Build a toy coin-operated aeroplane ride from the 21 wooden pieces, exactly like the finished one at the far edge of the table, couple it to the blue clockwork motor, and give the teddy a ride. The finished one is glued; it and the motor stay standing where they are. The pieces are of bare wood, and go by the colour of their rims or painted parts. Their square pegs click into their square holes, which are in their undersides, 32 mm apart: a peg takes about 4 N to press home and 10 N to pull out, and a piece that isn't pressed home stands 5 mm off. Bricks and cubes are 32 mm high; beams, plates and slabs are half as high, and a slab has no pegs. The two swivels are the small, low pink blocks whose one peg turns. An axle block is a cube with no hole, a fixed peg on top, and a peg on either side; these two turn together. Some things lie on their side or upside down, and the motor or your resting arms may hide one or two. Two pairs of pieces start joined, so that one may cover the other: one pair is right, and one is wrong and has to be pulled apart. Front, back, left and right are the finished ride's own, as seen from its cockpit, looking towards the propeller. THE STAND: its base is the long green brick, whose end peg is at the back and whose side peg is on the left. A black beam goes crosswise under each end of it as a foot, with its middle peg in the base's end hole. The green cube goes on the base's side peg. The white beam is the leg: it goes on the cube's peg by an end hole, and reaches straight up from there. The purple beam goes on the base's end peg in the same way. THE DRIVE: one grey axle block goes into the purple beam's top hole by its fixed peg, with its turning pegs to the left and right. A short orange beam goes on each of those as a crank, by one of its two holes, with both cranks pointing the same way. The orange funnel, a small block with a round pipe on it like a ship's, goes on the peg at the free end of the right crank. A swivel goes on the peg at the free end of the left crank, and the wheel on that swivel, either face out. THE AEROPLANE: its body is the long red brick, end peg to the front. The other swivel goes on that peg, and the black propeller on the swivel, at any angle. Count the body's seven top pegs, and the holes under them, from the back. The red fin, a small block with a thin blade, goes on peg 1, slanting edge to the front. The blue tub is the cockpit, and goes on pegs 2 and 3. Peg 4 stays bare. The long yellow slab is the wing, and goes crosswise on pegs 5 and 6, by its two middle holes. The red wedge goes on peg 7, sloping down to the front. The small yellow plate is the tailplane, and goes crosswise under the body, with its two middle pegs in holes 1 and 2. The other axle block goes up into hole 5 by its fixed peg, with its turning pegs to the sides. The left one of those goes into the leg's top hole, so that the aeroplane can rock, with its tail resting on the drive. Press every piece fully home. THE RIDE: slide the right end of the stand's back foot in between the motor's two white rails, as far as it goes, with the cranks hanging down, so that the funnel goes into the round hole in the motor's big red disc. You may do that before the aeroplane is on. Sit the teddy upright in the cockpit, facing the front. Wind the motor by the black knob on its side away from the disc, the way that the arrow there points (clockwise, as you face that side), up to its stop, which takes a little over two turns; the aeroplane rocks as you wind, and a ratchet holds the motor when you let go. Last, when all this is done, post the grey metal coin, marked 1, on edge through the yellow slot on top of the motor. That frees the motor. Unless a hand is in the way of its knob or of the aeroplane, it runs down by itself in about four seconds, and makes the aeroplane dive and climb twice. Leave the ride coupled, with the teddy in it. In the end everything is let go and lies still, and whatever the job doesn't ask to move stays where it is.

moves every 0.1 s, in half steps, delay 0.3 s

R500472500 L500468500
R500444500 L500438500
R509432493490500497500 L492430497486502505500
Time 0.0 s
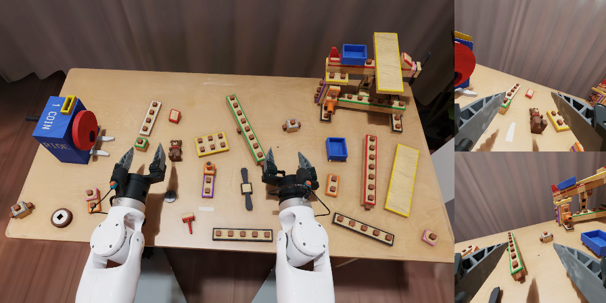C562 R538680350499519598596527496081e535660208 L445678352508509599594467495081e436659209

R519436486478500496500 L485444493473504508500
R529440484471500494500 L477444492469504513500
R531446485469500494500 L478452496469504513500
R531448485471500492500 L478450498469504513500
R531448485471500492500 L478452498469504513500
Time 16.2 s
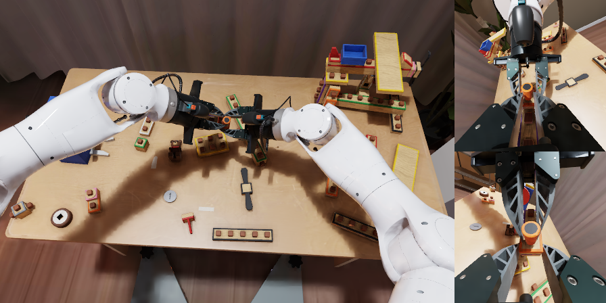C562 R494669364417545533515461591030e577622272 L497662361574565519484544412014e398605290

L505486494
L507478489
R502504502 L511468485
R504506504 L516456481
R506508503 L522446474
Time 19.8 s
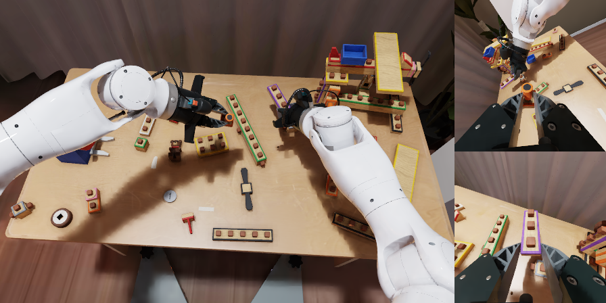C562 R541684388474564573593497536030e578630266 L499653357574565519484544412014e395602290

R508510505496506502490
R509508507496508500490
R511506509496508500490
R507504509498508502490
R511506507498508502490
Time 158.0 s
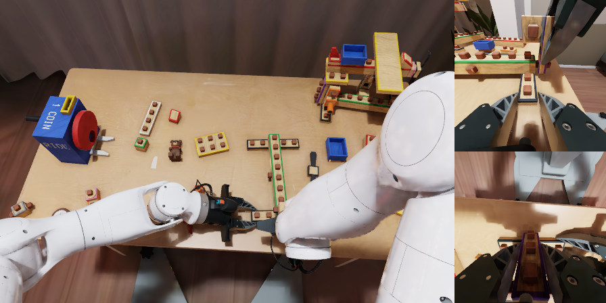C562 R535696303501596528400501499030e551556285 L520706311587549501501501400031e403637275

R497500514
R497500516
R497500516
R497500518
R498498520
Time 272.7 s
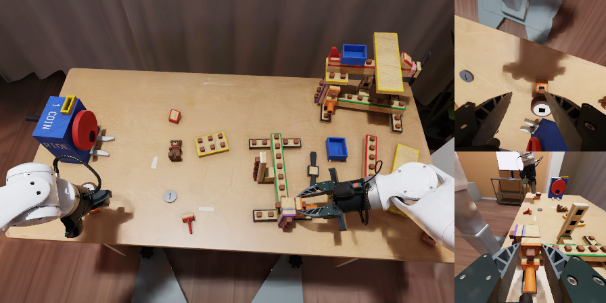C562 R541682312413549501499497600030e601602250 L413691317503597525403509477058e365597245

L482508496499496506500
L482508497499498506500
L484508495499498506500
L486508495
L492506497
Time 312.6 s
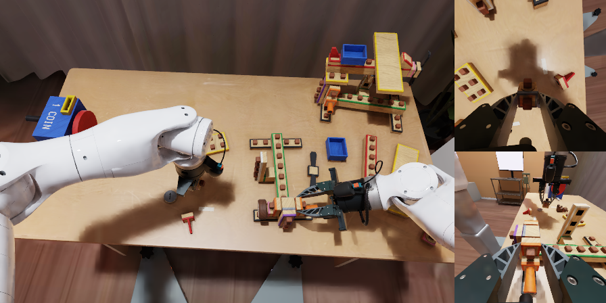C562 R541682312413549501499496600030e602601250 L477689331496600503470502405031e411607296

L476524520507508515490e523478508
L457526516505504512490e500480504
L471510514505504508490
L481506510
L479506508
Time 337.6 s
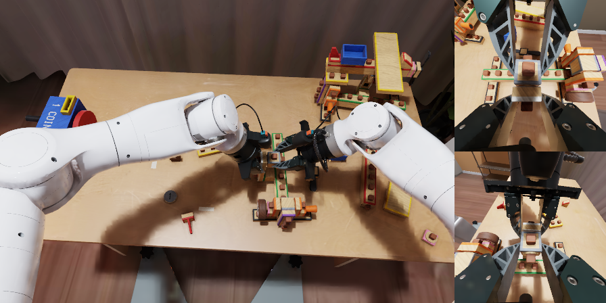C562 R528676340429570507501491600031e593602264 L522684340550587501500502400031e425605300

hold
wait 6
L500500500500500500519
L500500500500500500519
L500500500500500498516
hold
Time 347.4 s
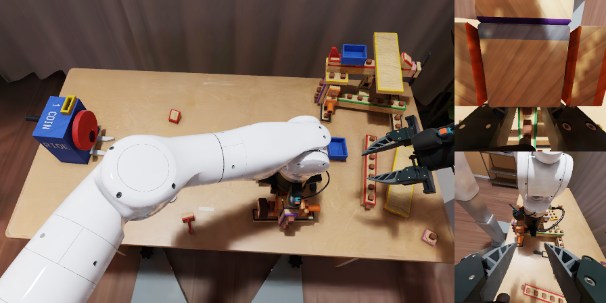C562 R569640319429570507501490600049e606589237 L535689325499600500400499497031e466598295

L464384521504470498490
L454418522502464500490
L453448520502462498490
L451478518502460500490e458462503
L449488520502460500490e462462501
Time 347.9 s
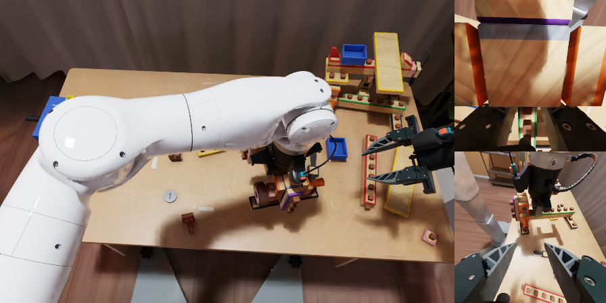C562 R569640319429570507501490600049e606589237 L527662327499600501403499476031e455583300

L446492525504462502490
L446494523504460500490
L449494518502460500490
L449494516500462500490
L451494518502460500490e464478497
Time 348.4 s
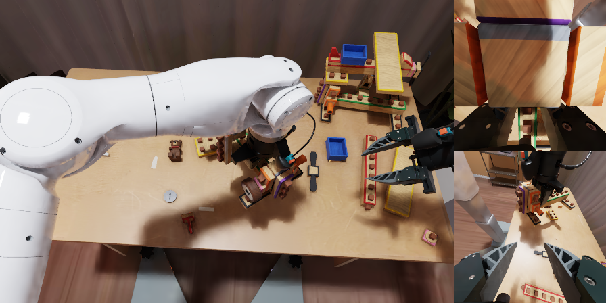C562 R569640319429570507501490600049e606589237 L514658330499600501420500440031e444576301

L451494518502460500490e463476495
L448492520504462500490
L448494520502460500490
L449496516500460500490
L451496518502460500490
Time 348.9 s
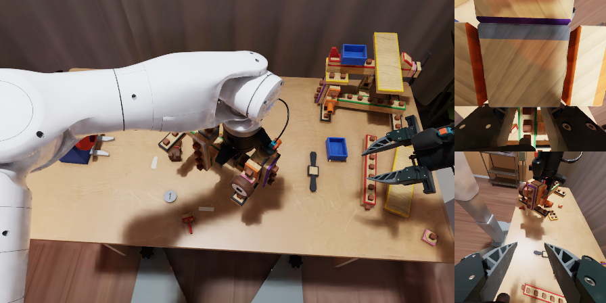C562 R569640319429570507501490600049e606589237 L502658333499600501445500416031e434574301

L451496516502460498490
L453496514500460498490
L451496514500460498490e463492491
L453496514502462500490e465492491
L447494518502462502490
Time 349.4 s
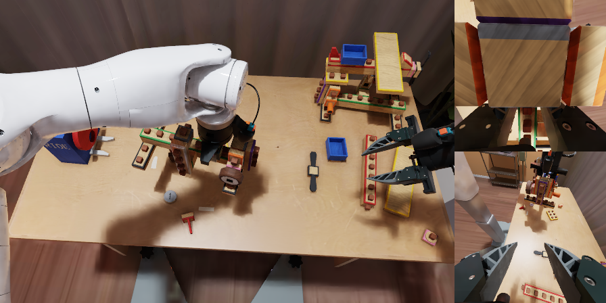C562 R569640319429570507501490600049e606589237 L490658336498600501475500403031e425573300

L451494516502460498490
L447494518502460500490
L442490525504460504490
L446492523504460504490e504444478
L446492521504462504490
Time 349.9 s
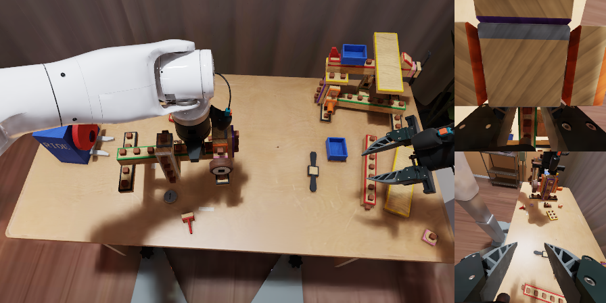C562 R569640319429570507501490600049e606589237 L477659338500600499514499401031e418568297

L448490520504462502490
L449492518502460500490e499468484
L447492518502460502490e501470484
L448492522502462504490
L449492520502462502490
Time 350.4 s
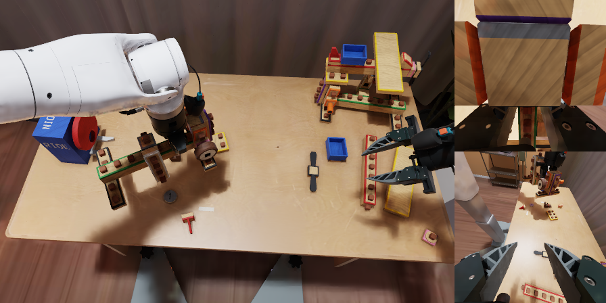C562 R569640319429570507501490600049e606589237 L465659341500600499549499413031e417558293

L449494520502460500490
L447494518502460500490e507472485
L449492518502460500490e519468486
L446490523504462504490
L448492522504462504490
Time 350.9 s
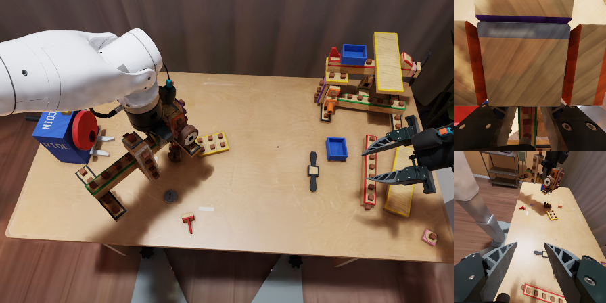C562 R569640319429570507501490600049e606589237 L455659344500600498574499433031e416555290

L449512520504462502490
L452528522504462502490e523500506
L459548515500470502490e527514516
L467562511500480502490
L475570508500482500490
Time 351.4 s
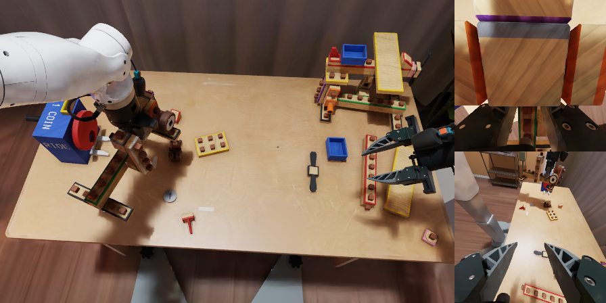C562 R569640319429570507501490600049e606589237 L442661347500600499593500463031e418551289

L482546505500488500490
L486546505500492500490
L491552511502490500490
L488560505500490500490
L490548505500494500490
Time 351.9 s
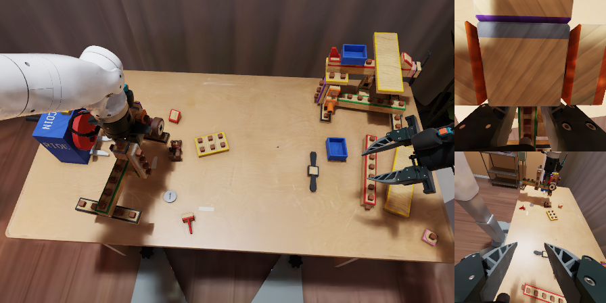C562 R569640319429570507501490600049e606589237 L436675349500600499598500480031e421558294

L494526504
L497520506500496500490
L497522508
L497522506502498502490e486522505
L498518504e482518501
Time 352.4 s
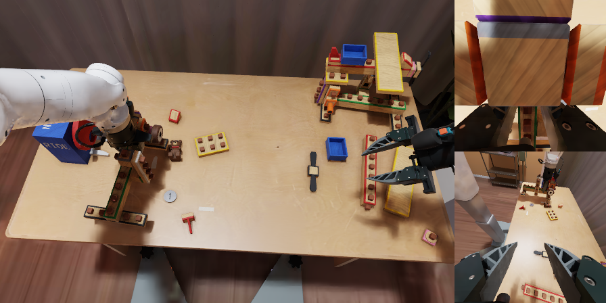C562 R569640319429570507501490600049e606589237 L434686349500600499599500486031e421565297

L502512506502496498490
L499512506
L499512508
L499512508
L500508506502498498490
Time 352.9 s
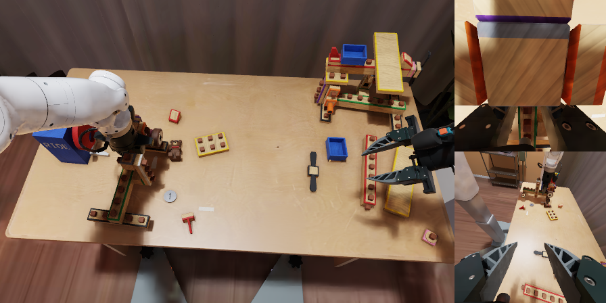C562 R569640319429570507501490600049e606589237 L433692349499600499599501488031e419570298

L500502506e488508499
L502498506e488506499
L502496504
L502496504
L500496506
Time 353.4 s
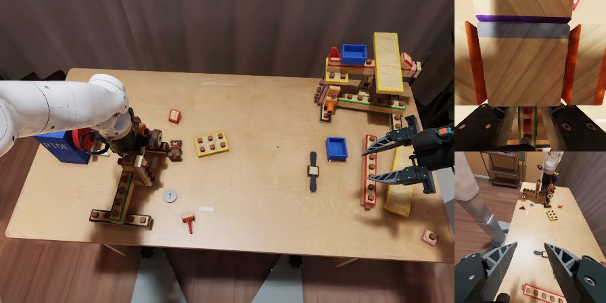C562 R569640319429570507501490600049e606589237 L432694350499600499599501489031e418572298

L500496506
L500498504
hold
hold
hold
L500508500
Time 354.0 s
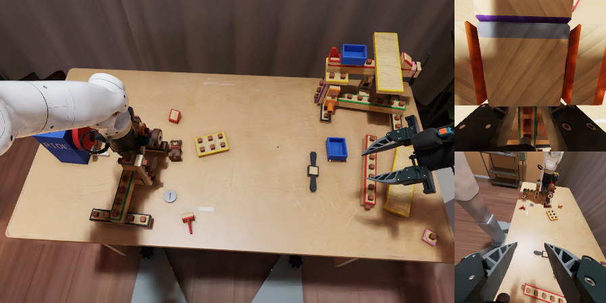C562 R569640319429570507501490600049e606589237 L433694350500600500599500489031e418572298

L500516500
L500518498
L502516498
L502516500498500500490
L502516500e492522503
L502516498e490520501
L502514498
L498510498
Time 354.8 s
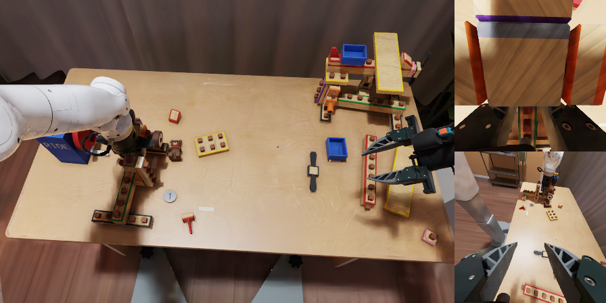C562 R569640319429570507501490600049e606589237 L433697350500600499599500489031e418575299

L498504500
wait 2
L498502500500500500519
L498502500500500500519
L500502500500500500515
hold
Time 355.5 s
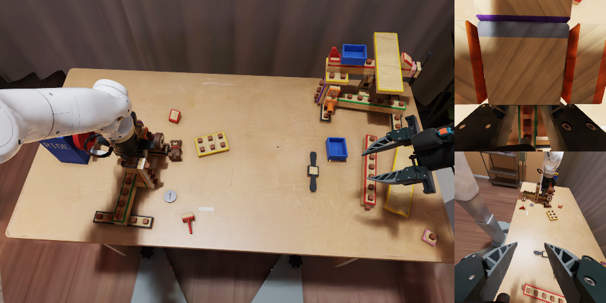C562 R569640319429570507501490600049e606589237 L433699350500600499599500489032e417577299

hold
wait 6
L500472500
L500442500
L490414505
L480406506
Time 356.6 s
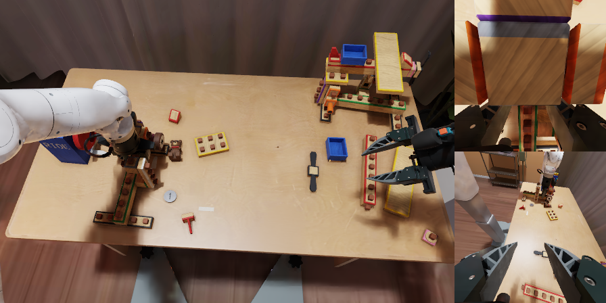C562 R569640319429570507501490600049e606589237 L433698349500600498599500489048e416575298

L470414502505496492500e438450459
L466424497511496483500e415458447
L473458486514492471500
L485484485515492465500
L482500477513492465500
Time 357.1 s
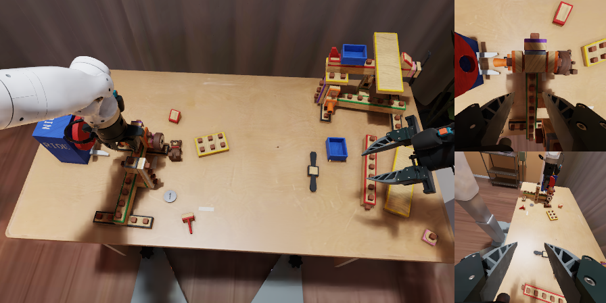C562 R569640319429570507501490600049e606589237 L429680349504600500599496490048e408566292

L484500481513492467500
L484500481515490467500
L484500481515490465500
L484500479513492465500
L484500481515492465500
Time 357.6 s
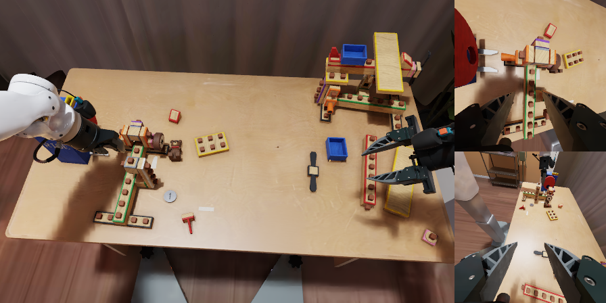C562 R569640319429570507501490600049e606589237 L425677346532594514595469493048e387567278

L484500479517490466500
L480502474518486470500
L483500467522482476500
L485498463527480482500
L491496461529476488500
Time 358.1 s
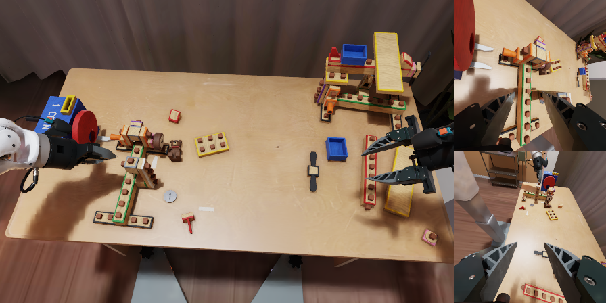C562 R569640319429570507501490600049e606589237 L421677341557577530581443492048e373579260

L495492466531474489500
L500486470537470489500
L494502456532470493500
L500514450526474496500
L504518450526474496500e537520415
